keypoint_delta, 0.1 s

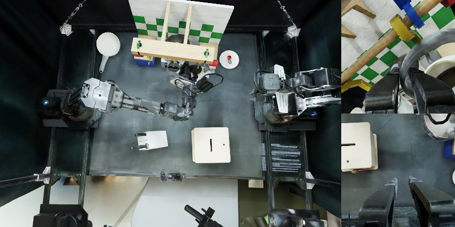R 283 719 190, -56 83 0, -1 0 100, 15. L 64 808 350, 10 10 99, 76 63 -15, 10. Camera 1029, -1 98 18, 100 1 0

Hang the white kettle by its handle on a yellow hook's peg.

R500500500501500495500500504 L500502498494494501509506498
